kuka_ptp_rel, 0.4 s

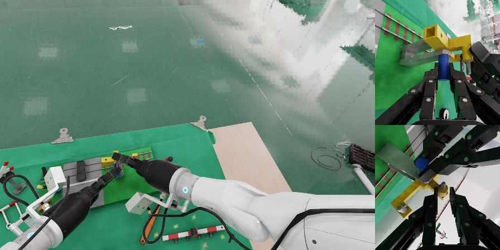R joints 79 -63 -109 58 -104 20 -26, 601 13 147, 67 62 -42, 0 56 83, 18. L joints -49 66 47 -59 54 13 -60, 577 28 109, 71 -55 -44, 6 -58 81, 16. Camera 231 -48 742, 59 -23 -77, -24 -97 9

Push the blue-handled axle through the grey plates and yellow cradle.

R: PTP_REL {A1 0.16, A2 -0.14, A3 -0.31, A4 -0.30, A5 -0.23, A6 0.13, A7 0.58}
R: GRIP(1.6)
L: PTP_REL {A1 -0.24, A2 -0.50, A3 2.04, A4 -1.47, A5 0.25, A6 -2.39, A7 -1.48}
L: GRIP(27.2)
